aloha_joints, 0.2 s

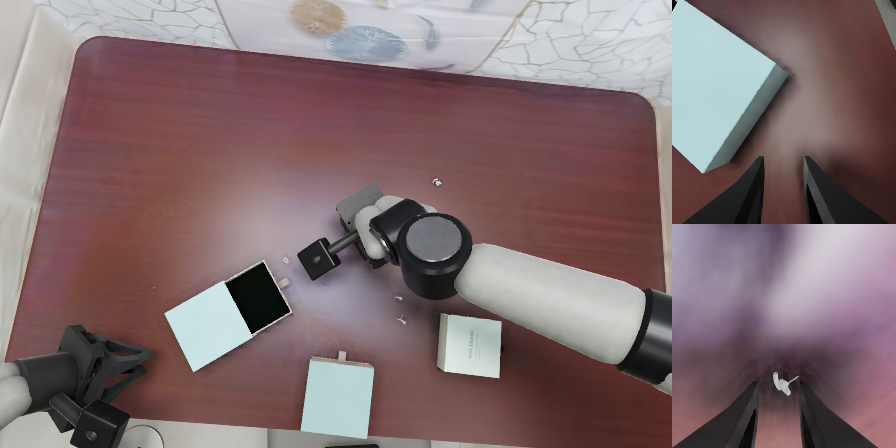R joints -50 15 -81 -77 -21 30 -60, 428 -12 15, 0 -1 -100, 88 47 0, 23. L joints -7 93 -39 -104 -16 -41 -30, 266 313 54, 0 -53 -85, -86 44 -27, 23. Camera 347 67 590, 17 -5 -98, -6 -100 4
[-0.118, 1.625, -0.683, -1.810, -0.282, -0.722, -0.524, 0.25, -0.871, 0.264, -1.414, -1.352, -0.369, 0.517, -1.045, 0.26]

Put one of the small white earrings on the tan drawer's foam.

[-0.121, 1.626, -0.681, -1.811, -0.278, -0.722, -0.523, 0.27, -0.859, 0.264, -1.405, -1.344, -0.370, 0.495, -1.031, 0.27]
